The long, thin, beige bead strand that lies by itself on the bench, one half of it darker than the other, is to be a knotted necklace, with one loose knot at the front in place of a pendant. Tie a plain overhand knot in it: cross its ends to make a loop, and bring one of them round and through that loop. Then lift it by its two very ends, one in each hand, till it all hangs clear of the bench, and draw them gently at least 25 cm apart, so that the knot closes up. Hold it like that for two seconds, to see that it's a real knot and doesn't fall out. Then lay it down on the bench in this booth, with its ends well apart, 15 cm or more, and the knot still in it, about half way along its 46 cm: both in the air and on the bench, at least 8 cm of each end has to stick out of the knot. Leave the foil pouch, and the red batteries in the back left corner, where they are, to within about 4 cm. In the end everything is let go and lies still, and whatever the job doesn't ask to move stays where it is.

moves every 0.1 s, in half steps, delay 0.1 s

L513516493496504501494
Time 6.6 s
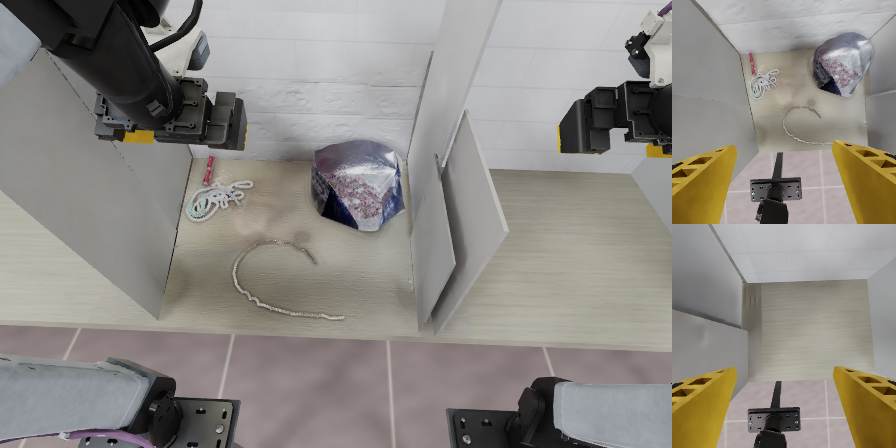C552 R586569337505586551600498493093 L457569339504588548600500492093

L525532486490508502494
L540552476484514504485
L551558474484516504488
L549558474484514504494
L550558476484512502488
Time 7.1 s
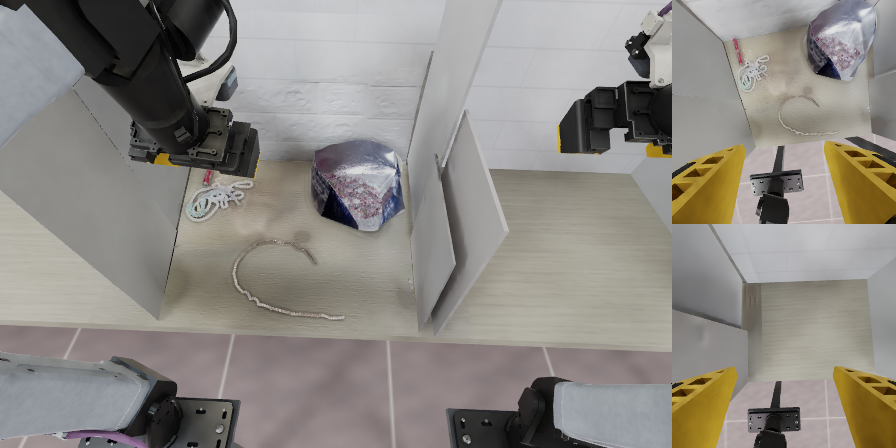C552 R586569337505586551600498493093 L464579334506593538598502481076

L550558478484512502488
L552564478482512502493
L556568475482514502487
L557568472480514503487
L557566472480514501494
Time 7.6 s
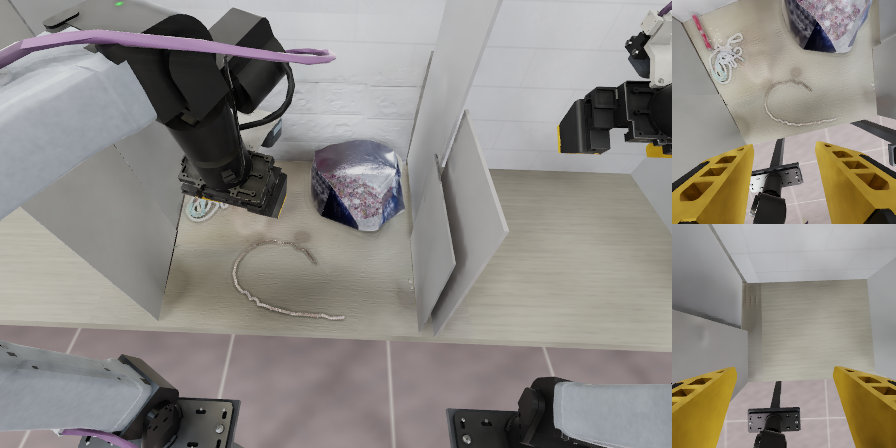C552 R586569337505586551600498493093 L472590330505596527596503471055

L559566472480514501488
L559568470480514501488
L558566468478514501493
L556568467478514501487
L556570467476514503487
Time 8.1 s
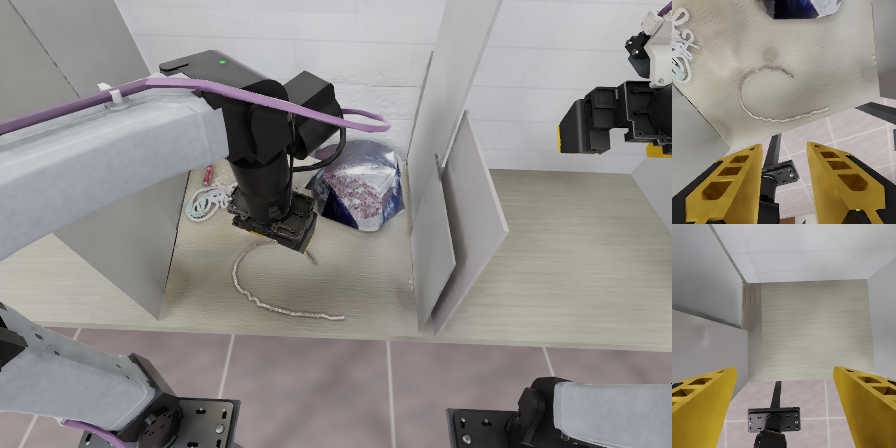C552 R586569337505586551600498493093 L483603325504599515591502460037

L555570465476514503494
L552574466480516503494
L547578465482516502494
L538568469486514501500
L535564473489514498500
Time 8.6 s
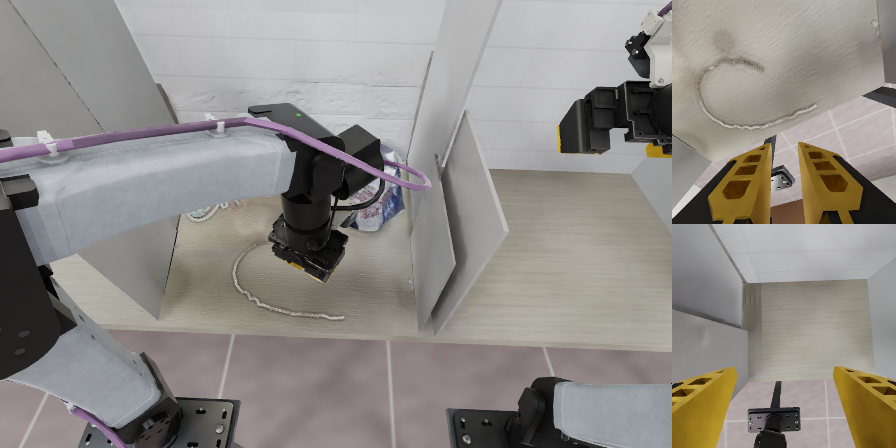C552 R586569337505586551600498493093 L494619319502600502586499448022

L528558479493512497500
L524554480494512499500
L521548483494512499500
L515538486496510499500
L511532485496510501500
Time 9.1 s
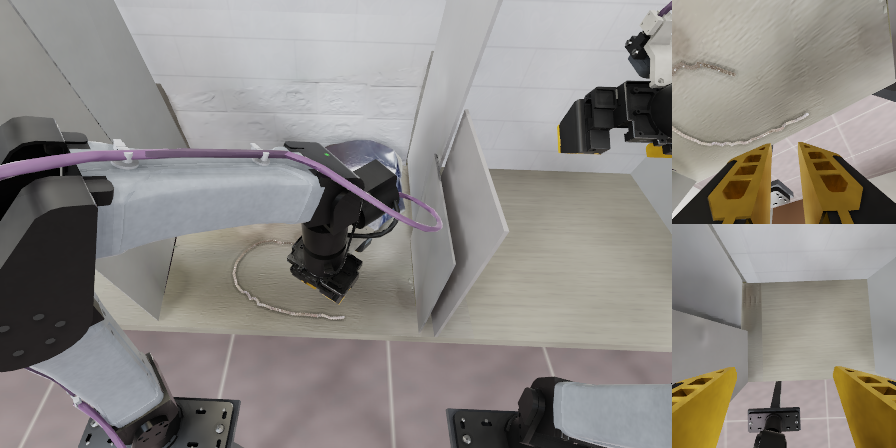C552 R586569337505586551600498493093 L498628317504600502583498444022

L509528484494510501500
L507528484495510503500
L502528483493508504500
L502526483493508504500
L502526483493508504500
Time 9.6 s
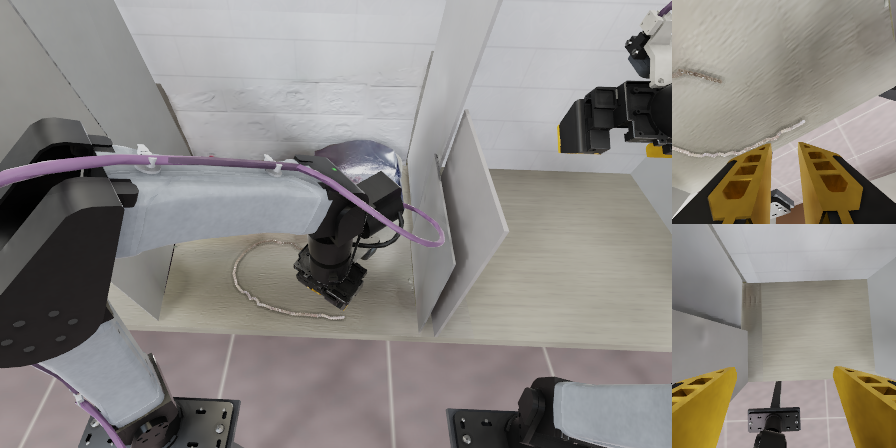C552 R586569337505586551600498493093 L500631317505600502581497442022

L500524482493508504500
L498518482493508504500
L496514484493506504500
L496510484493506504500
L494512483493506504500
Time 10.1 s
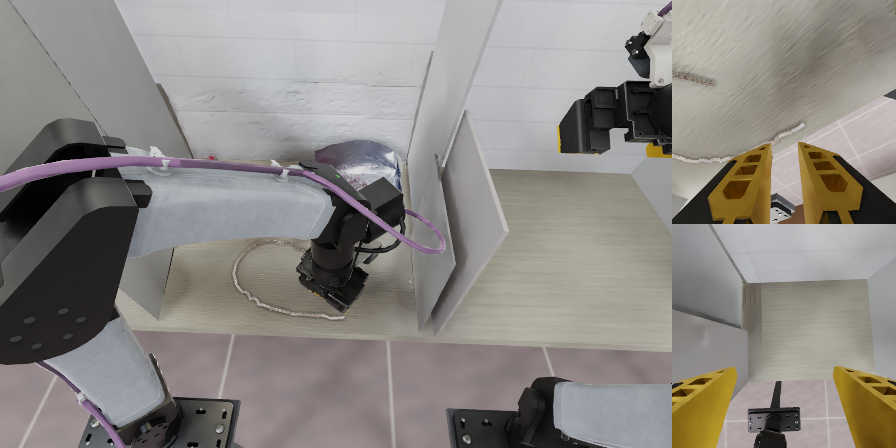C552 R586569337505586551600498493093 L501633316505600502580497440022

L494510483493504504500
L494510485493504504500
L496506491495502503500
L494502493
L495500495
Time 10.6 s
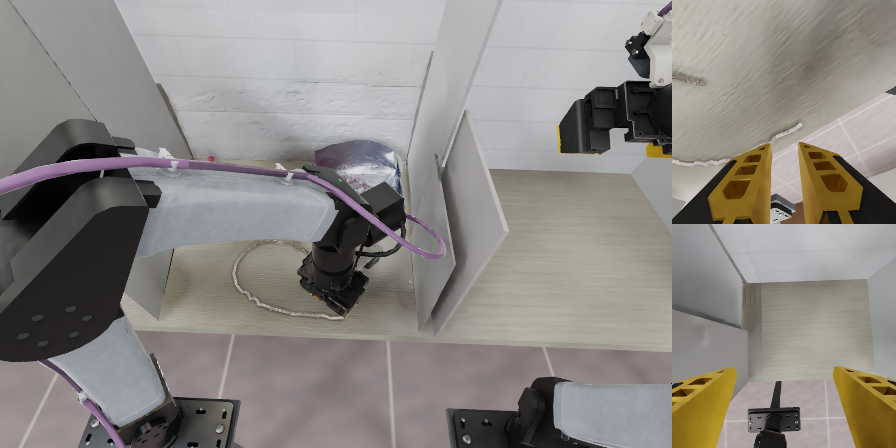C552 R586569337505586551600498493093 L501634315504600500579496439022

L495498497
L495498497
L495498497
L495498497
L498498498
hold
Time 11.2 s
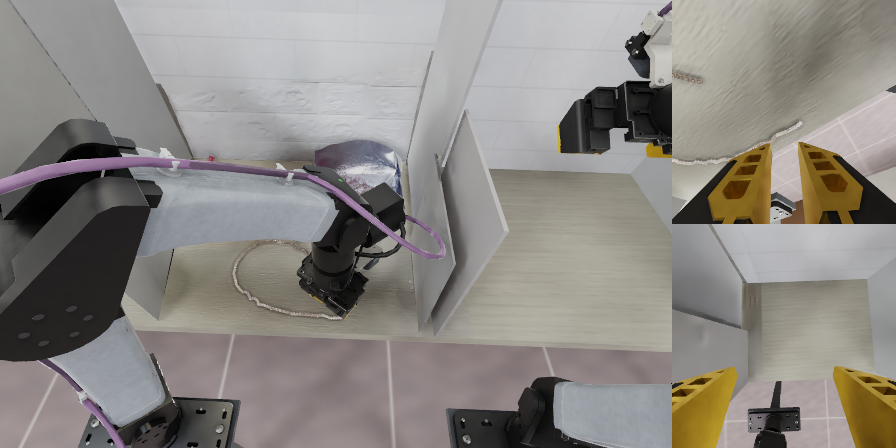C552 R586569337505586551600498493093 L501634315504600499579496439022

hold
hold
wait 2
L502498502502540500500
L502498502502580500500
L502498502502612500500
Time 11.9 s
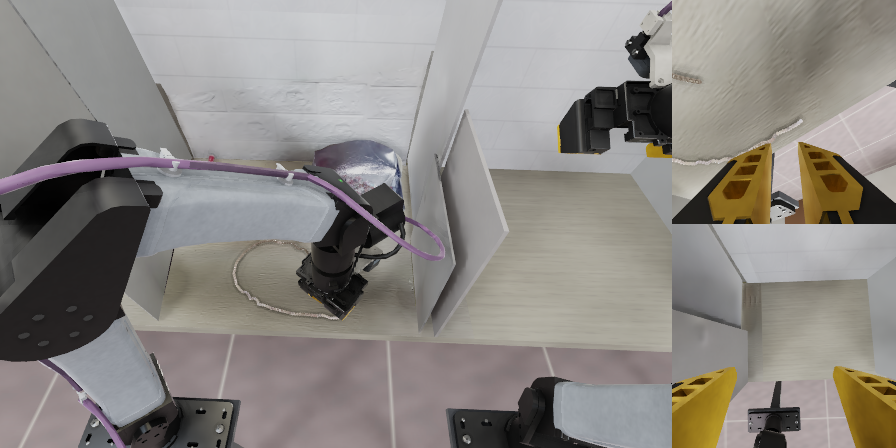C552 R586569337505586551600498493093 L500634314503600498570497429022

L501498504502628500500
L506508501502612500500
L514516497502592500500
L517526494502572500500
L518530498502560498500
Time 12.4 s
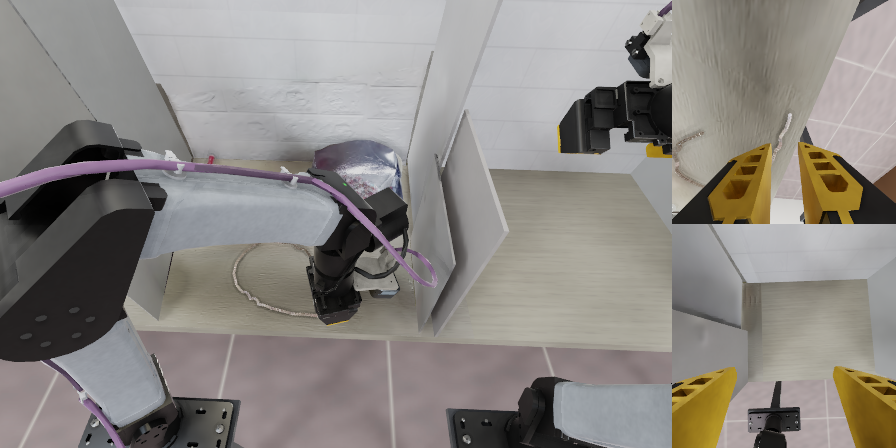C552 R586569337505586551600498493093 L500636311500600495515495401022

L515524505503542495500
L512524506505524495500
L510526506505514495500
L510528506503508495500
L508528508503504497500
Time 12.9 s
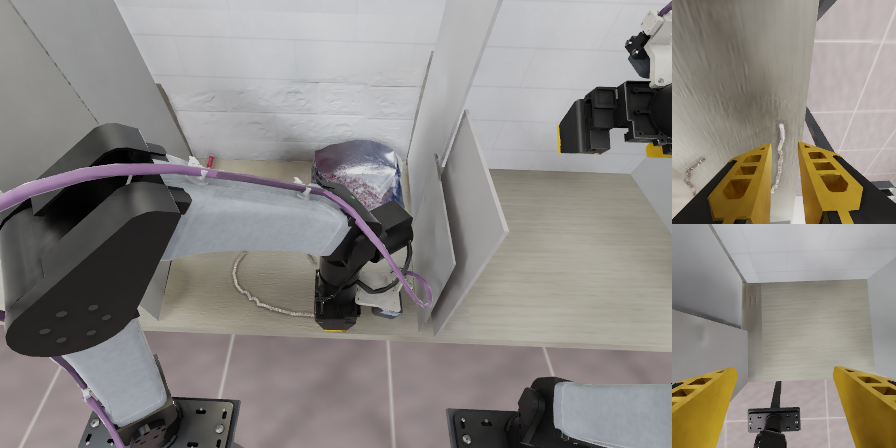C552 R586569337505586551600498493093 L501639310499600495498495400022

L508526508505502495500
L508526506505502495500
L508522506505502495500
L508516508503502495500
L508512508
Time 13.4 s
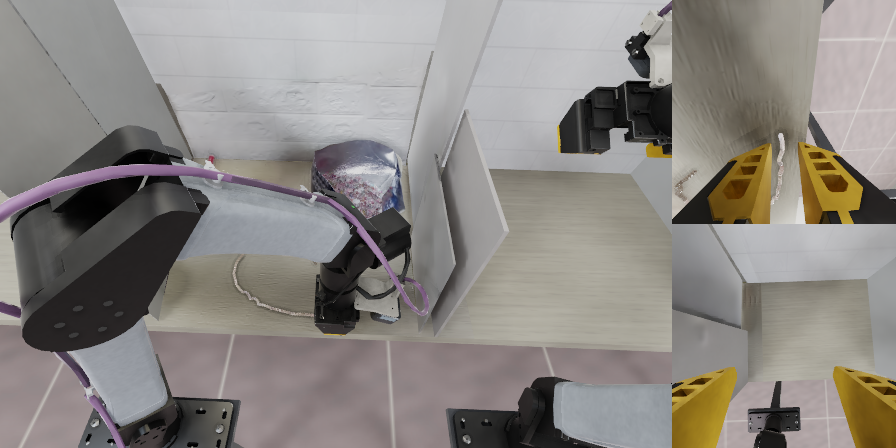C552 R586569337505586551600498493093 L501643310499600495497495400022

L506510507
L506508507
L506508507
L503506505
L503506503
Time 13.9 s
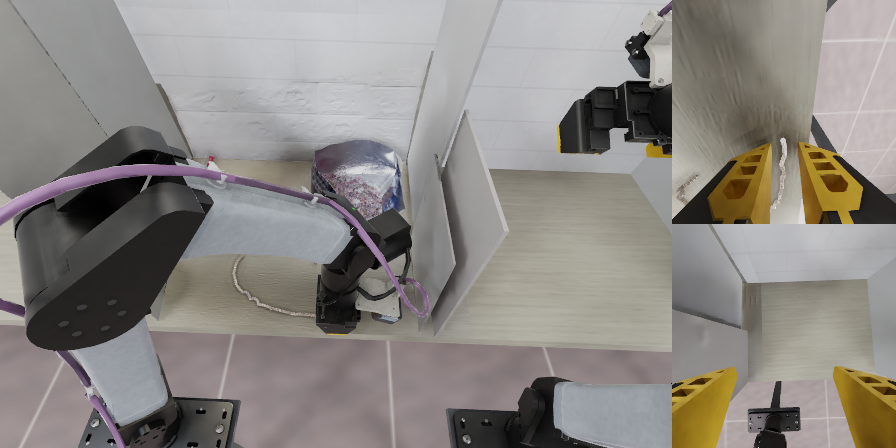C552 R586569337505586551600498493093 L502643311500600496496496400022

L500502502
L500502502
hold
L500500500
hold
L500500500500500500478
L500500500502498500478
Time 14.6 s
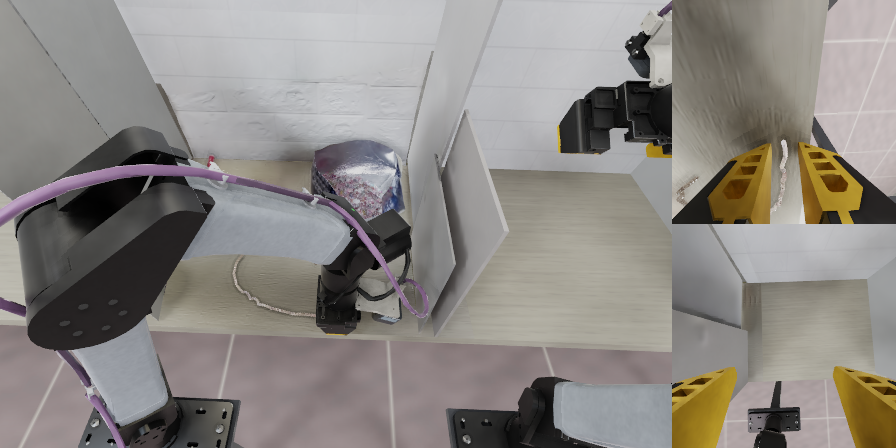C552 R586569337505586551600498493093 L502644311501600496496496400007

L500500500500498500494
hold
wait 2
L484488510500454502498
L470476521500410502498
L453454537500372502498
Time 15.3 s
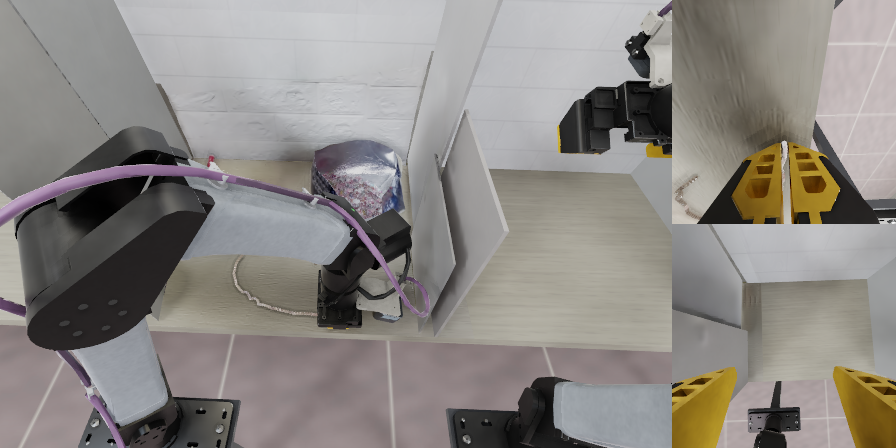C552 R586569337505586551600498493093 L502644311501600496504496400003

L437434547500352502498
L436410550502344502498
L442390550504342499498
L450380552504340499498
L450378549504340499498
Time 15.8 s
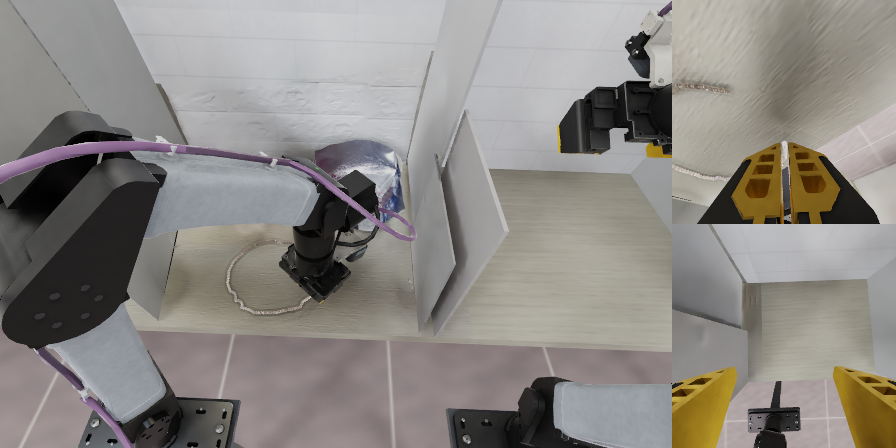C552 R586569337505586551600498493093 L493635322503600498579496439003

L446380543500340502498
L445380537498342502498
L445380537498360502498
L445382537498380502498
L447388537497394503498
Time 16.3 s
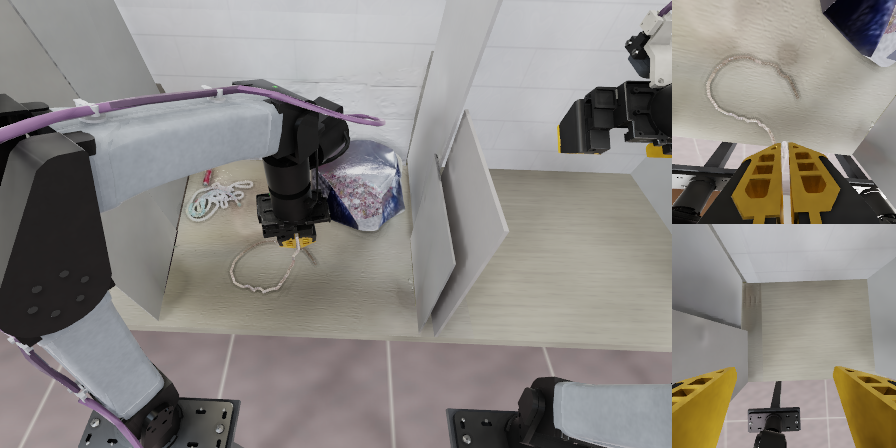C552 R586569337505586551600498493093 L484614338505600505595494531003

L449394538495402503498
L465434545491406504498
L478468548487408505498
L499522533487410505498
L515554521489408505498
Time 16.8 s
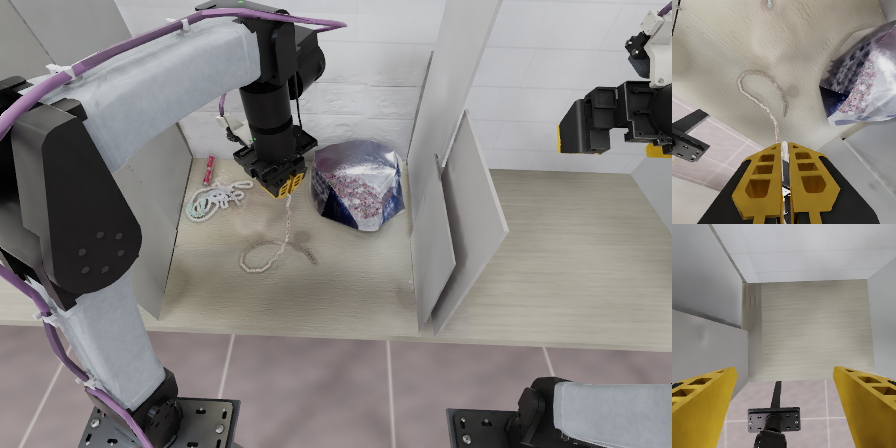C552 R586569337505586551600498493093 L480603351503600507568493573003

L521576510493408504498
L528588514498410502498
L528598516502426502498
L528598522506442499498
L513596528508454498498
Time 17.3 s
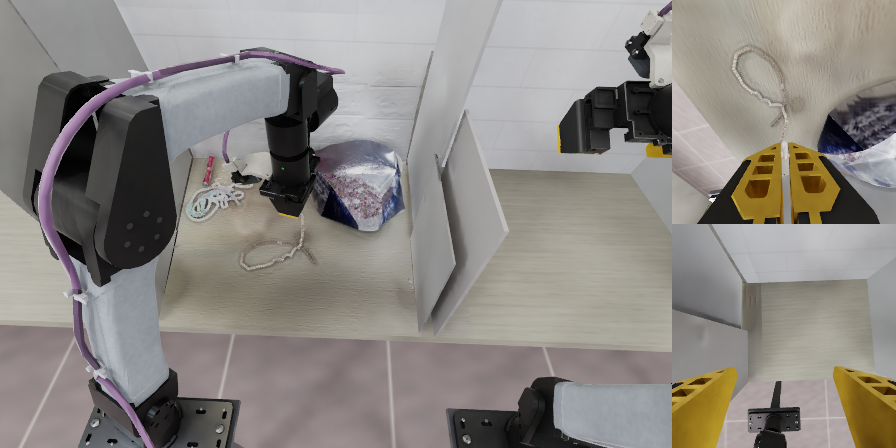C552 R586569337505586551600498493093 L482621353498600500527500596003

L499596533508460498498
L474582537508464498498
L450568542508464498498
L432540544508464498498
L432520542508466498498
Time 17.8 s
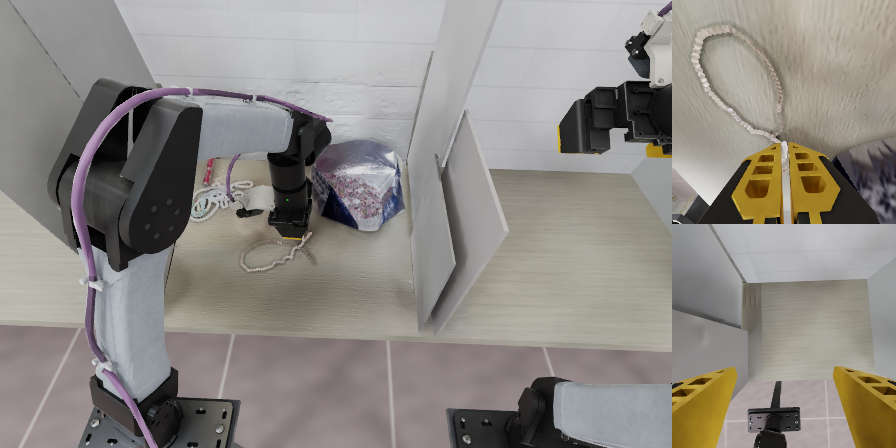C552 R586569337505586551600498493093 L476640357498600501503499600003

L446506531504476499498
L457500520502482502498
L473502508500488502498
L484506502500492502498
L489506498
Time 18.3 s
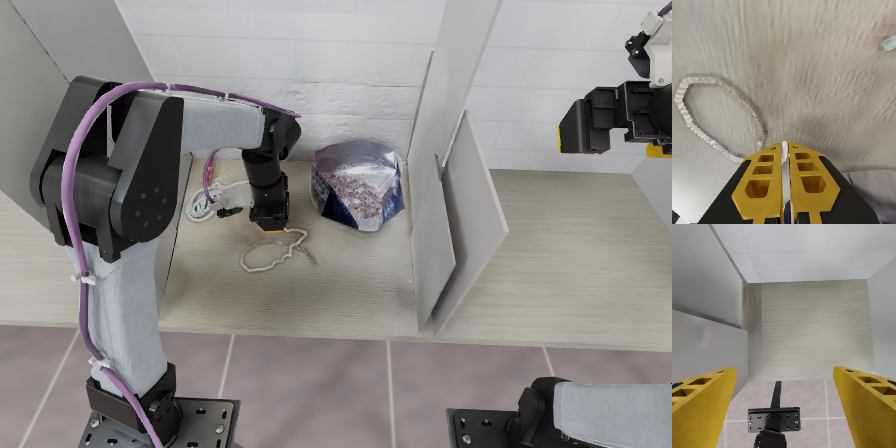C552 R586569337505586551600498493093 L469641361499600504494496600003

L492504500
L492500502
L492498500
L490498500498494502498
L489498498498494502498
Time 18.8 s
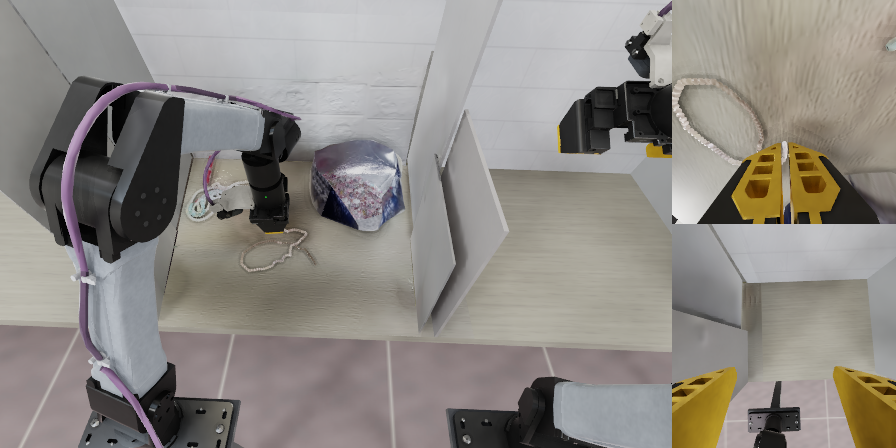C552 R586569337505586551600498493093 L469641361499600504494496600003

L491498498
L491500498
L493498497
L495498497
L495498497
L497498497
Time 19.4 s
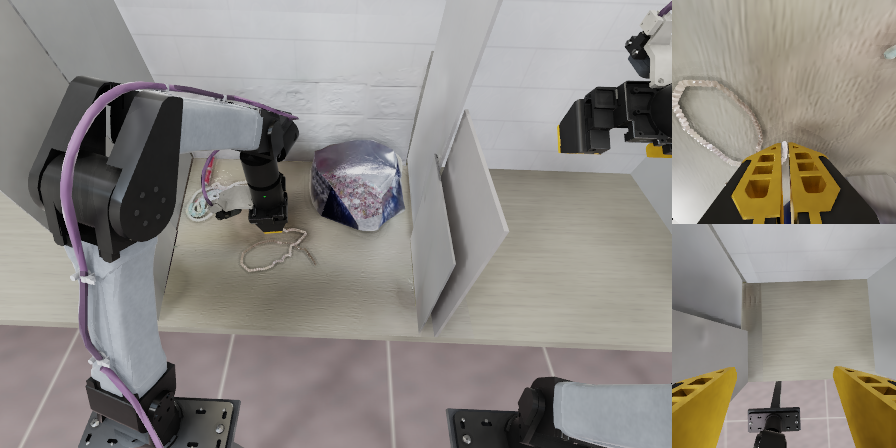C552 R586569337505586551600498493093 L468641361499600504491496600003

L497500497
L497500497
L497500497
hold
hold
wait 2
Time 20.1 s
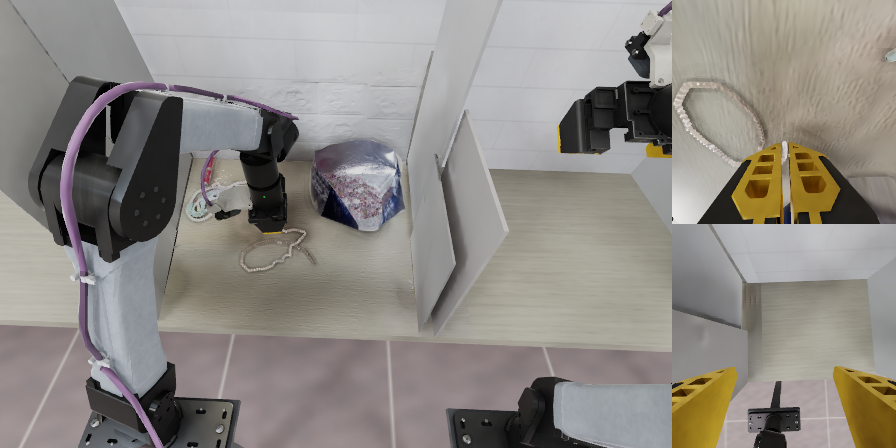C552 R586569337505586551600498493093 L467641361498600503491497600003

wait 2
L500502500
L500506500
L500508500
L500510500
L500510500500502500514
L500510502500502500513
L500508502500502500510
L500508502
L500508502
L500506502
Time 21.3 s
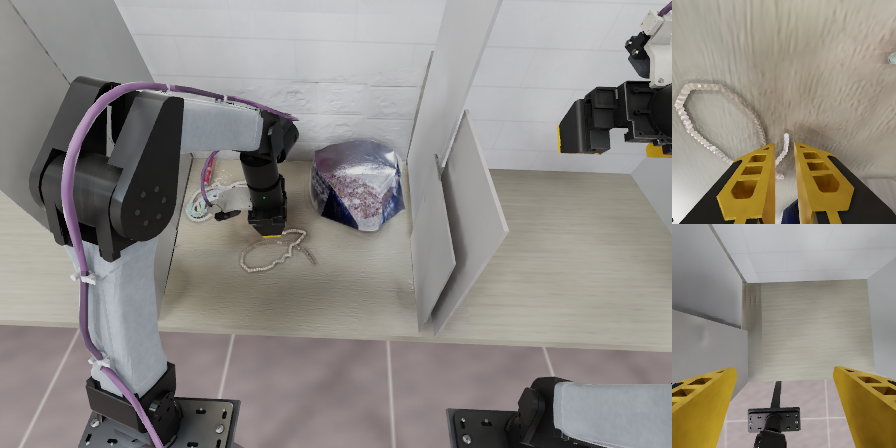C552 R586569337505586551600498493093 L467642360498600503491497600015

L497474497
L494440491
L479420470502502500507
L466398452503504497507
L473406463507504496500
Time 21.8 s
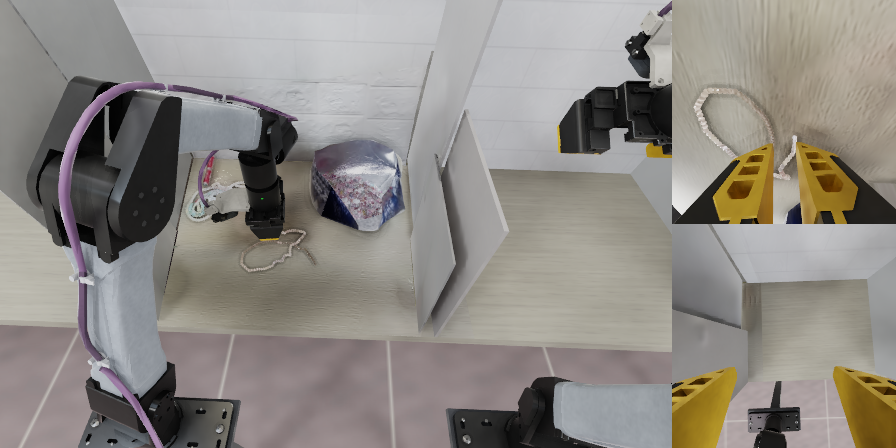C552 R586569337505586551600498493093 L466639358497600500491499600020

L481436472504504499500
L494468483
L497482486
L497482488
L498482490
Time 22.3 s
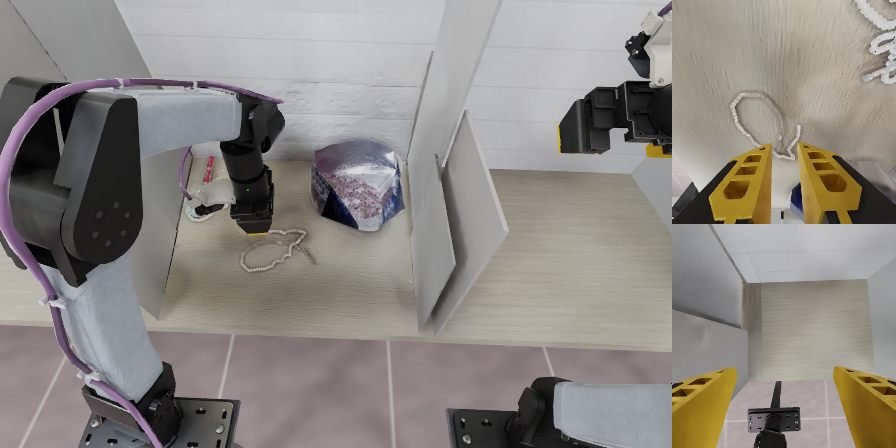C552 R586569337505586551600498493093 L463631355498600502492497600021

L501482494
L501484496
L502486500
L502490502
L502496502
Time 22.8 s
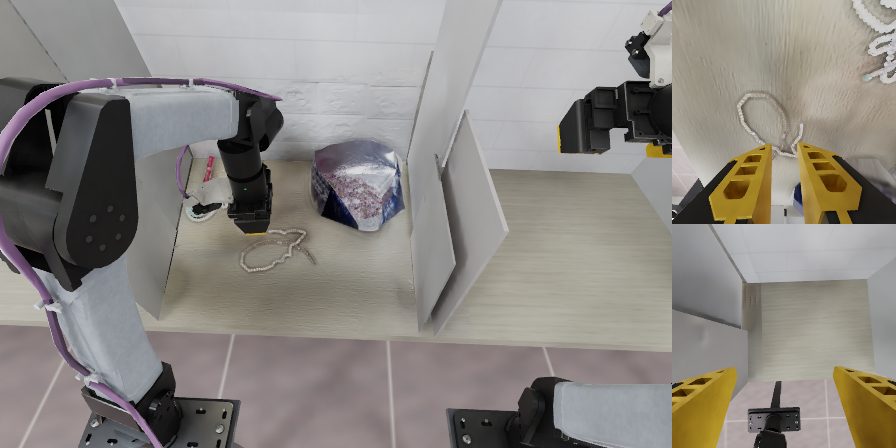C552 R586569337505586551600498493093 L463629354498600503493497600021

hold
hold
L496520499502498498500
L491538498502496498500
L492538500
L495538513505494497500
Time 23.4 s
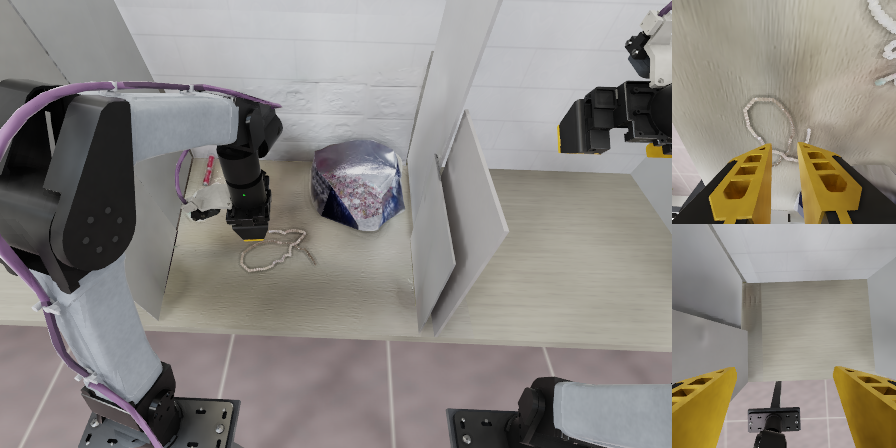C552 R586569337505586551600498493093 L462632351497600500493500600021

L497536523509494496500
L497536521507494496500
L498538519505494497500
L500536518505494497500
L500538516503496497500
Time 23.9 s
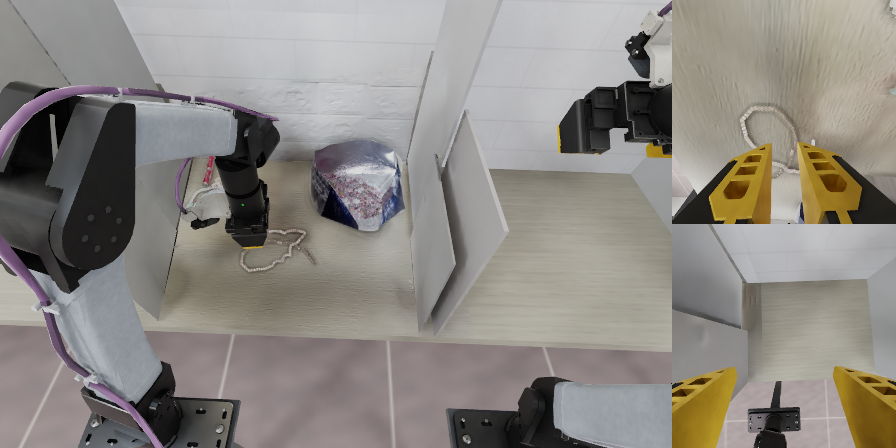C552 R586569337505586551600498493093 L461637351497600502492498600021

L499534515
L500536516
L499540515
L498546511
L498546511
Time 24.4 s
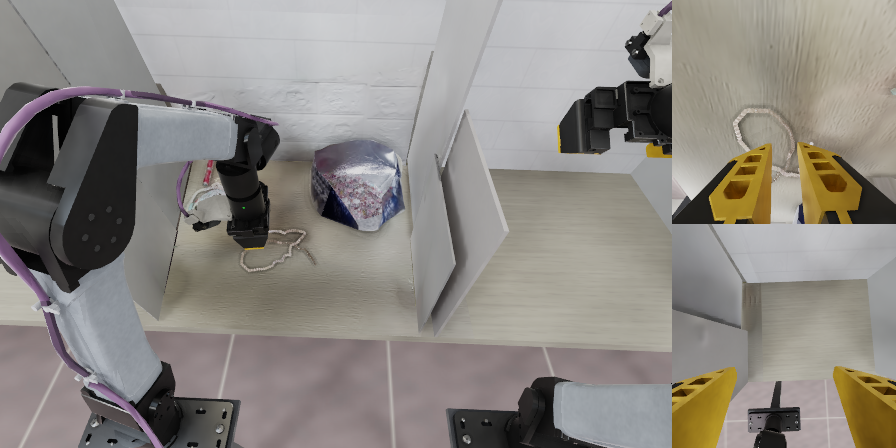C552 R586569337505586551600498493093 L461638352498600503492496600021

L498540511
L499534513
L498530511
L498530509
L498530509
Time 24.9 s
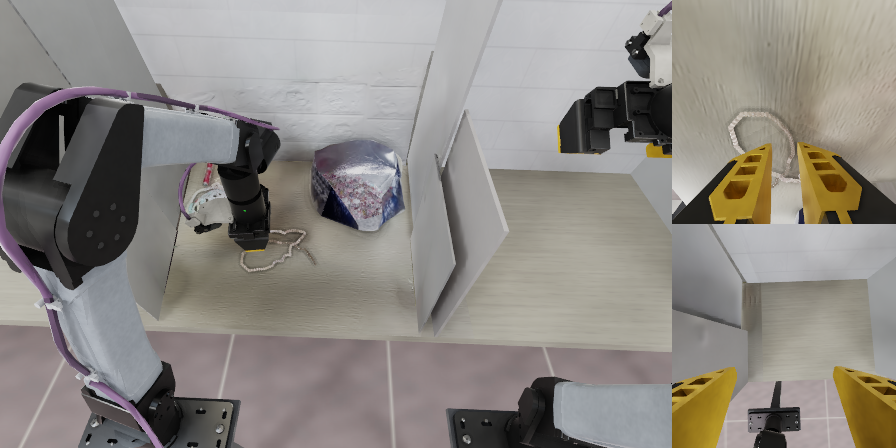C552 R586569337505586551600498493093 L461640352498600504492496600021

L497530507
L499526506
L501514504
L503504505
hold
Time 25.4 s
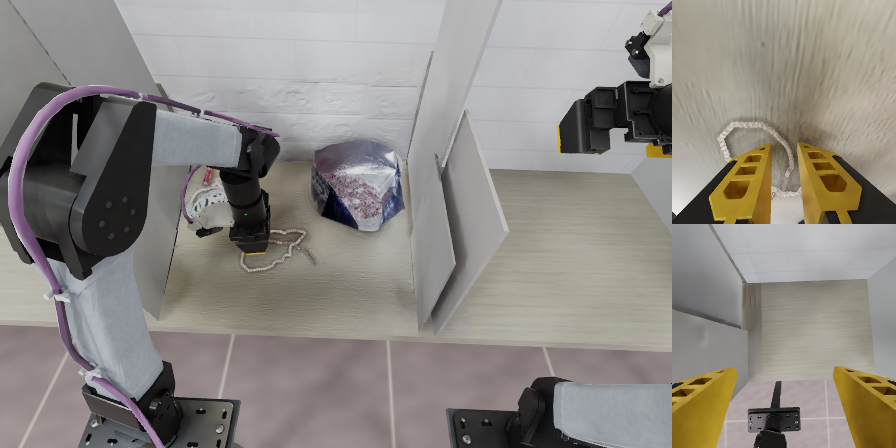C552 R586569337505586551600498493093 L460644353498600502491497600021

hold
L502500502502498500479
L502500502502498500479
L502500500500498500494
hold
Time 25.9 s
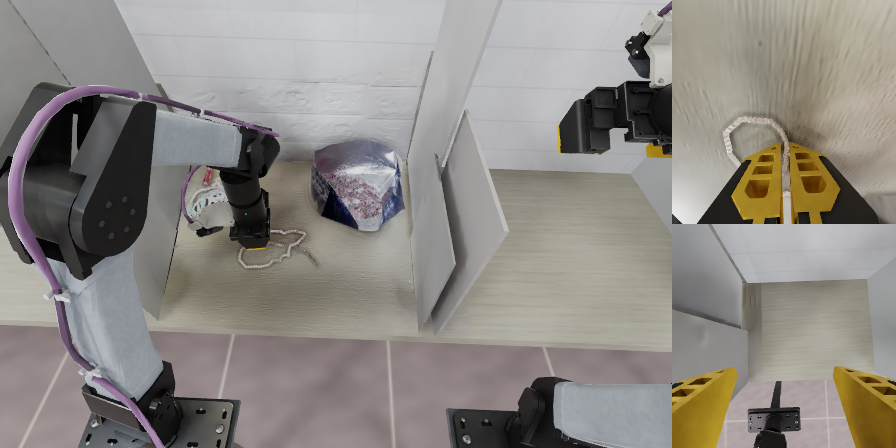C552 R586569337505586551600498493093 L460644353498600503491497599003

hold
hold
L503486497500504500498
L503474497500506500498
L506458507500528500498
L508442517500548500498
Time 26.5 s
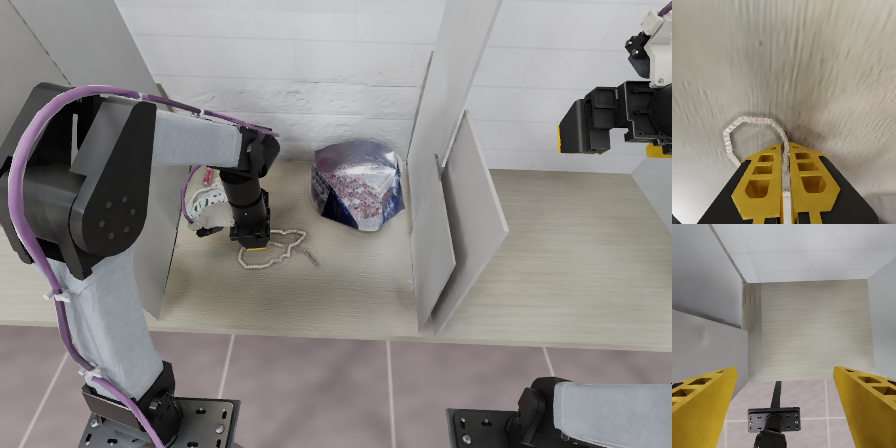C552 R586569337505586551600498493093 L460644353498600503492497600003

L514436536502574500498
L517442547500590500498
L525466546496606501498
L531486538491614504498
L539500526491612504498
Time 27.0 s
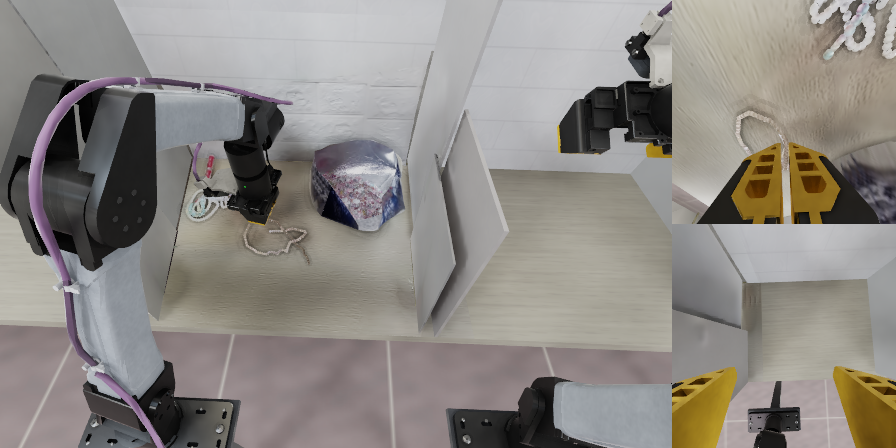C552 R586569337505586551600498493093 L465636365501600507539493592003

L544504521493608504498
L546510512494588501498
L541514509494568501498
L530516505496544501498
L522514505498526500498
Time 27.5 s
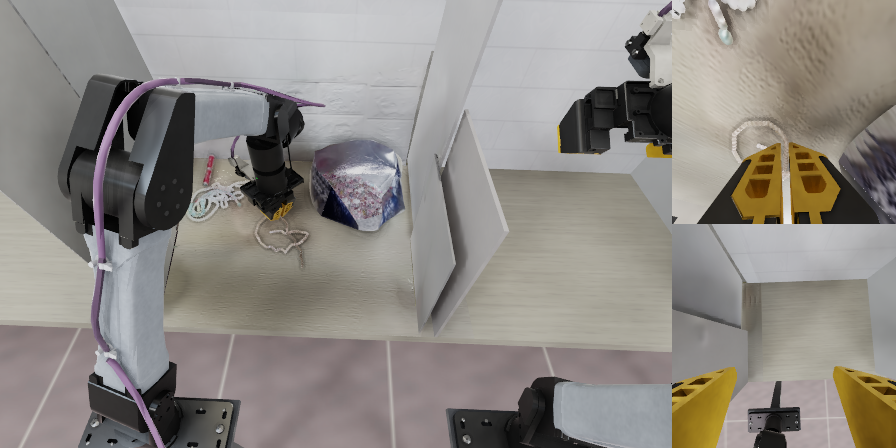C552 R586569337505586551600498493093 L472641368501600503576497565003

L517506504500516500498
L516504509502512500498
L514500509502510498498
L514498509503510497498
L514496509503510497520
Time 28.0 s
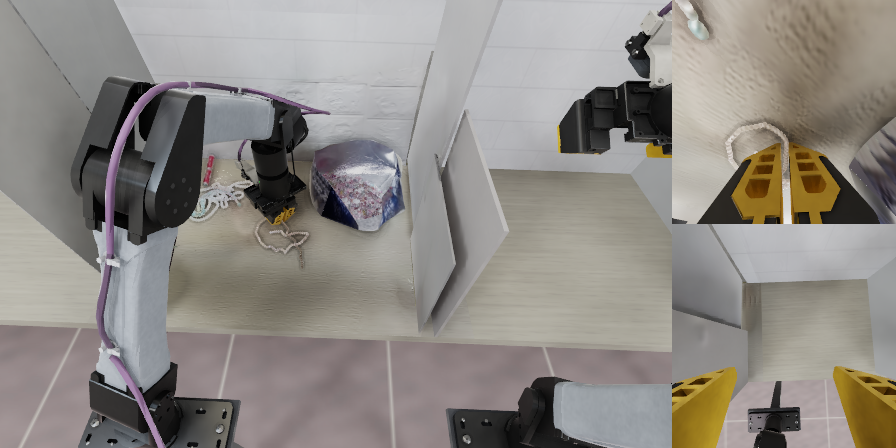C552 R586569337505586551600498493093 L472643368501600501578498562003

L514494509503508497520
L514494509503508497514
L514494509503508497500
L514494507503506497500
L512494508
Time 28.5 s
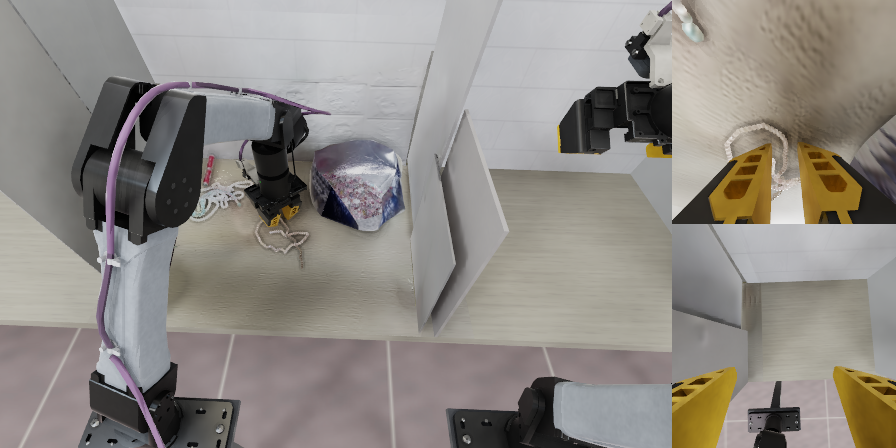C552 R586569337505586551600498493093 L473643368501600502580498560022

L508472506
L502452502
L493450489500464500500
L485454469496428501500
L477456454494396501500
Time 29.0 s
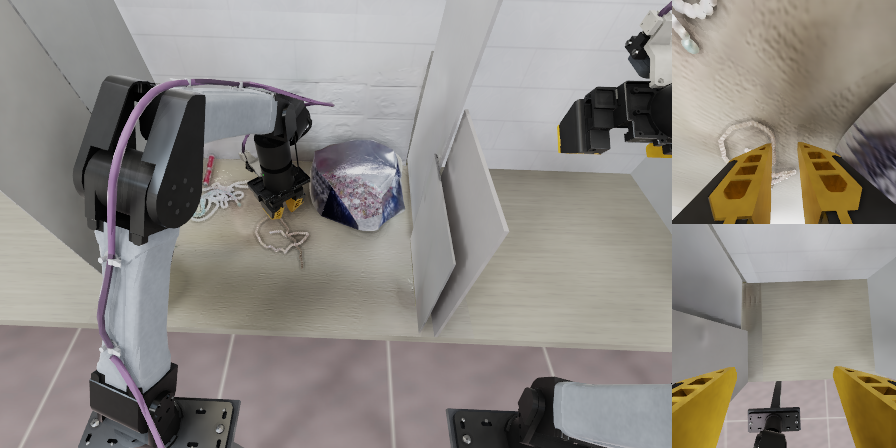C552 R586569337505586551600498493093 L474640370502600504574496567022

L471454447496378501500
L468454442496370501500
L466458442496366501500
L473466453496400501500
L477474464496434501500
